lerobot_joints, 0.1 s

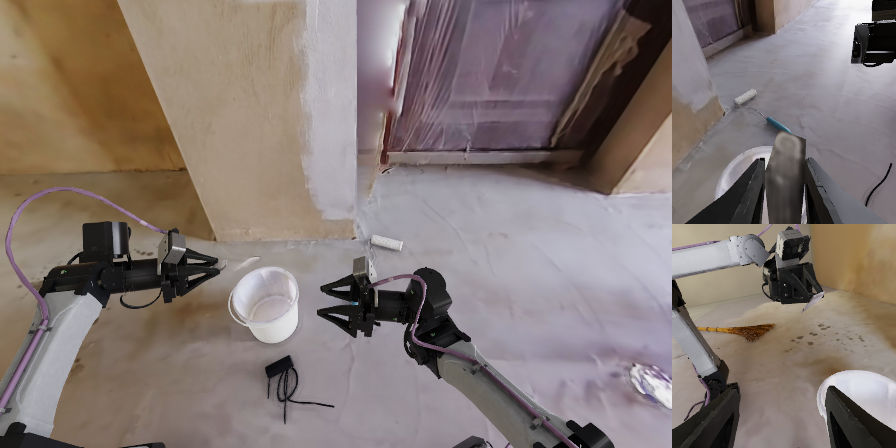R joints 24 70 43 32 -61 14, 241 -42 341, 9 100 4, 98 -8 -17, 51. L joints 7 79 80 -52 69 50, 314 189 355, 33 -90 -28, -94 -34 -1, 23. Camera -74 -69 878, 69 1 -72, -1 -100 -2
{"right_j1.pos": 23.6, "right_j2.pos": 69.7, "right_j3.pos": 42.8, "right_j4.pos": 32.2, "right_j5.pos": -61.2, "right_j6.pos": 14.2, "right_grip.pos": 57, "left_j1.pos": 7.0, "left_j2.pos": 79.0, "left_j3.pos": 80.0, "left_j4.pos": -52.4, "left_j5.pos": 69.0, "left_j6.pos": 50.4, "left_grip.pos": 26}

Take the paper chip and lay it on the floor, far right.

{"right_j1.pos": 25.6, "right_j2.pos": 73.6, "right_j3.pos": 45.7, "right_j4.pos": 42.7, "right_j5.pos": -65.4, "right_j6.pos": 16.7, "right_grip.pos": 55, "left_j1.pos": 0.7, "left_j2.pos": 69.6, "left_j3.pos": 68.2, "left_j4.pos": -24.3, "left_j5.pos": 74.1, "left_j6.pos": 25.0, "left_grip.pos": 20}
